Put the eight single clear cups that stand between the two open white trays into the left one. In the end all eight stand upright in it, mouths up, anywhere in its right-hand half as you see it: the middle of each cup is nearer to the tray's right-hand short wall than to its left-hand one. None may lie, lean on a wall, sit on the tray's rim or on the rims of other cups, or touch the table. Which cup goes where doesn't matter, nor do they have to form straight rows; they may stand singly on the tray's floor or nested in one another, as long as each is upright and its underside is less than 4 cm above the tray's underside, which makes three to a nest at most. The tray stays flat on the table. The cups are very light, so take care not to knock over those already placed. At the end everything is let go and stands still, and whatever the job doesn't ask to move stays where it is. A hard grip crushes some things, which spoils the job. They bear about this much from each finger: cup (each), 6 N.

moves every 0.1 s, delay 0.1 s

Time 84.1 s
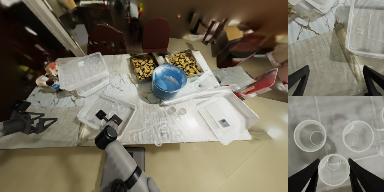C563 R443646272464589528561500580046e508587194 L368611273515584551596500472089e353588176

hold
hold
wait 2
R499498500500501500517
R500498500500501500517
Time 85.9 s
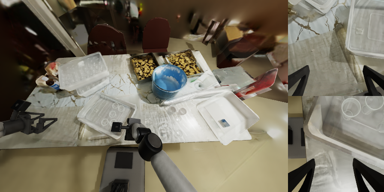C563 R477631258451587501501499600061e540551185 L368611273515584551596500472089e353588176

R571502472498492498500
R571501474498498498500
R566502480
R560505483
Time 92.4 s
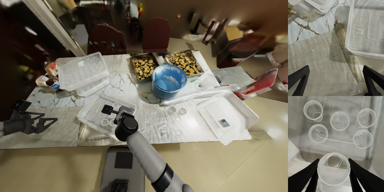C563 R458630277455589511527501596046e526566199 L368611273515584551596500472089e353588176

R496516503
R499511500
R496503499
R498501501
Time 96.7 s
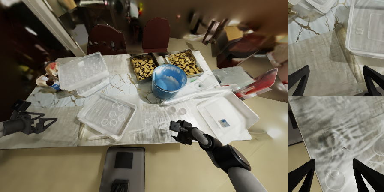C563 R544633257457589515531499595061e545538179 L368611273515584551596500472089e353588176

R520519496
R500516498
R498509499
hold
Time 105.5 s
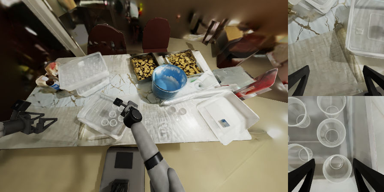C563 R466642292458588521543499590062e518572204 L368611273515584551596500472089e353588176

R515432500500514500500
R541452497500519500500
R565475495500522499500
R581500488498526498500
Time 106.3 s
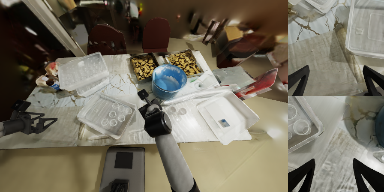C563 R505619288476588541585499553062e529572189 L368611273515584551596500472089e353588176

R569503487498526501500
R568504488499524502500
R567503489499522502500
R561503490499518501500
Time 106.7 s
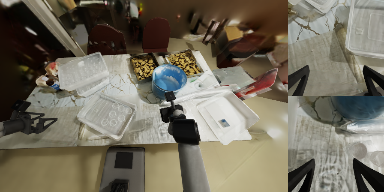C563 R535619284492588546598498520062e529577183 L368611273515584551596500472089e353588176

R557503491499515501500
R540508494500508501500e508491497
R527512497500503501500e508491497
R513507499
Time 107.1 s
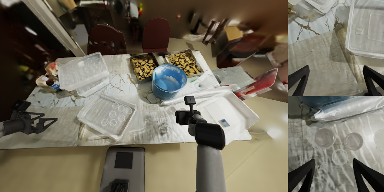C563 R554623281498589546600500503062e530576182 L368611273515584551596500472089e353588176

R506504499
hold
hold
hold
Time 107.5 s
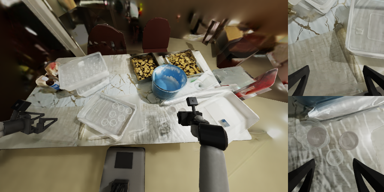C563 R557625280499589546600500502062e530576182 L368611273515584551596500472089e353588176

hold
R500503499
R501507499
R501518500
R499528499
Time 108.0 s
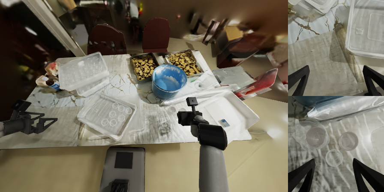C563 R558626280499588547600499502062e530576182 L368611273515584551596500472089e353588176

R498536499
R498540499
R499535499
R499527501
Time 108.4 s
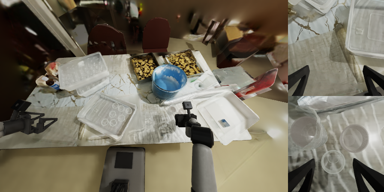C563 R558640280499589546600500503062e528579182 L368611273515584551596500472089e353588176

R499517502
R499511501
R499502504
R500500503
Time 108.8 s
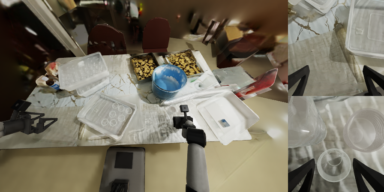C563 R557648279498589545600501503062e526581183 L368611273515584551596500472089e353588176

R500499502
R500498502
R500499502
R499499501
hold
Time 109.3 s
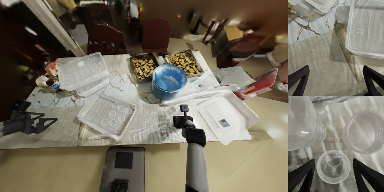C563 R557648279499589546600500502062e525581183 L368611273515584551596500472089e353588176

hold
hold
R500499500500500500494
R500499500500500500494
R500499500500500500488
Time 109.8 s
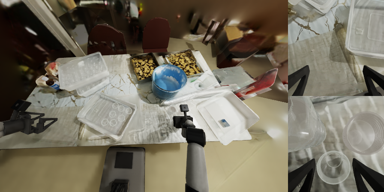C563 R557648279499589546600500502058e525581183 L368611273515584551596500472089e353588176

R500499500500500500490
R500499500500500500493
hold
hold
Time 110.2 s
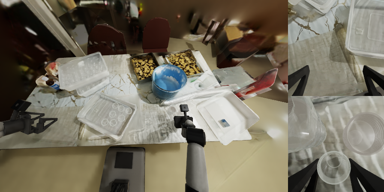C563 R557648279499589546600500502047e525581183 L368611273515584551596500472089e353588176

hold
R500496500
R501492500
R501474500
R501459498
R494442498501496499500
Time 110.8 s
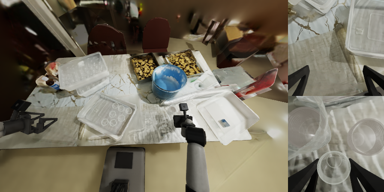C563 R556643280498589546600500503047e527580182 L368611273515584551596500472089e353588176

R482436496500490500500
R454460490499485501500
R438487483499483500500
R424506478498480502500
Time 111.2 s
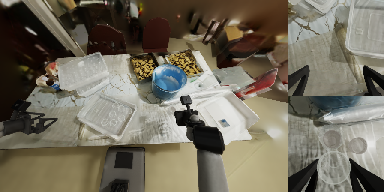C563 R546620280494587549598497517047e532575178 L368611273515584551596500472089e353588176

R424511476496479502500
R427505480498478500500
R426501482499476500500
R427500482499476500500e510484505
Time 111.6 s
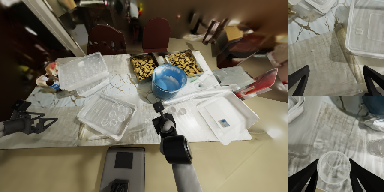C563 R514623273479588542589499545047e532576173 L368611273515584551596500472089e353588176

R428500483499476500500
R430497486500476500500
R431494489502477499500
R432494489502479499500
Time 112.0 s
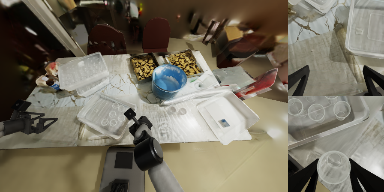C563 R484625265465589530569502572047e534572177 L368611273515584551596500472089e353588176

R431493490502481499500
R440505495502485500500e485497530
R452518497502488500500e483501525
R477526502502493499500
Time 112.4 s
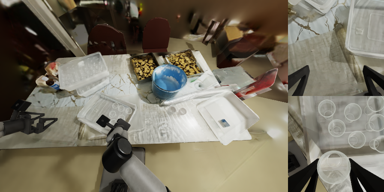C563 R458627260459589521549501587047e530571188 L368611273515584551596500472089e353588176

R490526502501496500500
R500519501
R500511498
R498503498
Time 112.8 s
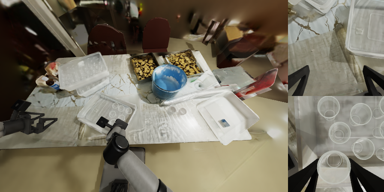C563 R454635262460589522545499589047e527572190 L368611273515584551596500472089e353588176

R498502499
R499502498
R499502498
R499502498
R499502498
R499501498
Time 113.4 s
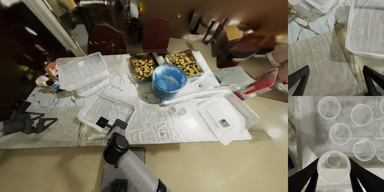C563 R454636262459589522544498590047e527572190 L368611273515584551596500472089e353588176

R499500498
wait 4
R499504500
R498509500
R498517499
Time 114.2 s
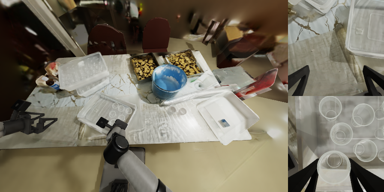C563 R453637261459589521544499590047e527573190 L368611273515584551596500472089e353588176

R499520499
R500519500
R500517501
R500511501
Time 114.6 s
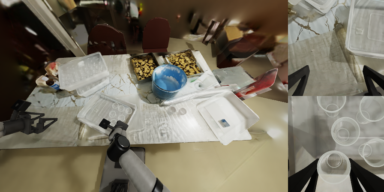C563 R453645261459589520544500590047e525575190 L368611273515584551596500472089e353588176

R500507501
R500502501
hold
hold
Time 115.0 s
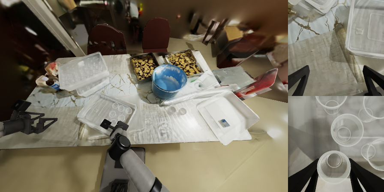C563 R453647261459589520544500590047e524576189 L368611273515584551596500472089e353588176

hold
R500499501500500500516
R500498501500500500516
R500496500500500500510
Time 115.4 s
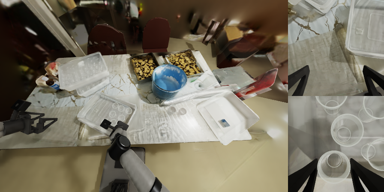C563 R453647261459589520544500590056e524576189 L368611273515584551596500472089e353588176

R500494499
R500480499
R501467499
R507454507
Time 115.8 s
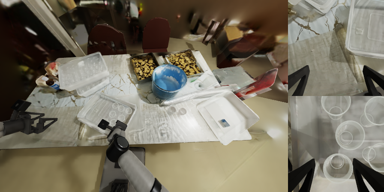C563 R451643259457588519543501590061e525575190 L368611273515584551596500472089e353588176

R512448516
R520455529
R521466533
R521481529
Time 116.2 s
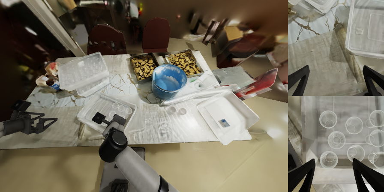C563 R454626266457588520543500591061e528568194 L368611273515584551596500472089e353588176

R517486523
R508491513
R505494507
R502497502e502492502
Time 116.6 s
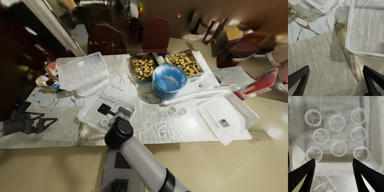C563 R460622274459589520544500590061e528564198 L368611273515584551596500472089e353588176

R502497502e502493502
R503496504
R503499501
R503499500
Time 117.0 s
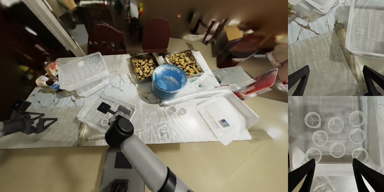C563 R459620275458588520543500590061e529563199 L368611273515584551596500472089e353588176

R503500500
R503500500
hold
hold
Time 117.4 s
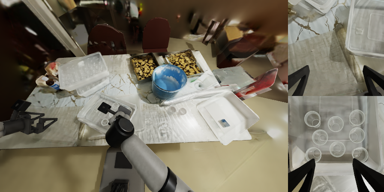C563 R460621275458589520544501590061e529562198 L368611273515584551596500472089e353588176

hold
hold
hold
hold
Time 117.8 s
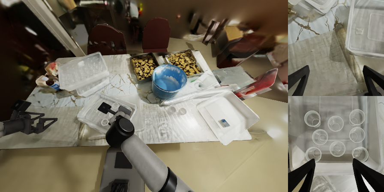C563 R460621275458589520544501590061e529562198 L368611273515584551596500472089e353588176

hold
hold
hold
hold
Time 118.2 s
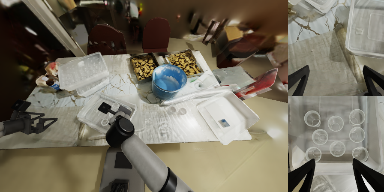C563 R460621275458589520544501590061e529562198 L368611273515584551596500472089e353588176

hold
hold
hold
hold
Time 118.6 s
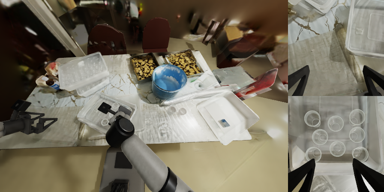C563 R460621275458589520544501590061e529562198 L368611273515584551596500472089e353588176

done
